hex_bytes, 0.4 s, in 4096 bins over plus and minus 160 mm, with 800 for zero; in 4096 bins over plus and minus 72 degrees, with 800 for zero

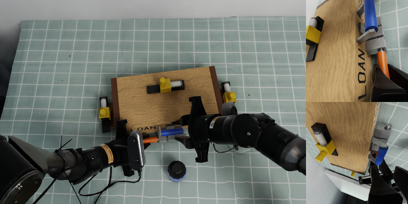R 43 733 226, -53 81 23, 12 34 -93, 29. L -46 828 227, 65 62 44, 10 50 -86, 14. Camera 849, -3 93 38, 100 3 0

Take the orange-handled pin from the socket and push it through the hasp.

800800800800800800B1C81E7EB80280480B806FFF
